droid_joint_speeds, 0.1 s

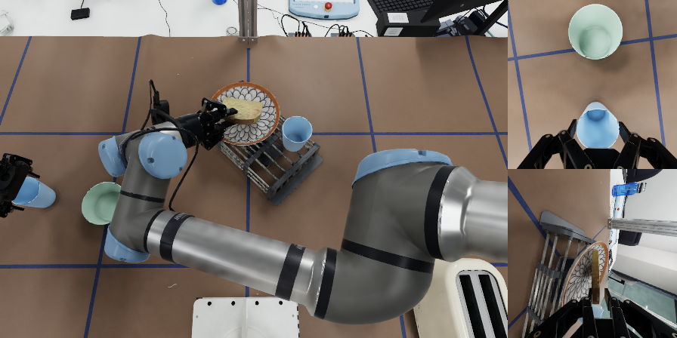R joints 21 -4 37 -122 54 27, 567 32 157, 54 -71 -45, 51 -14 85, 30. L joints -51 -80 -103 -121 -123 48, 394 578 66, 0 0 -100, -98 18 0, 88. Camera 188 -17 791, 35 -1 -94, -1 -100 1

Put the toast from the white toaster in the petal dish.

[-0.04, 0.10, 0.25, -0.36, 0.04, 0.09, 0.65, 0.00, 0.00, -0.01, 0.01, 0.00, 0.02, 0.23]
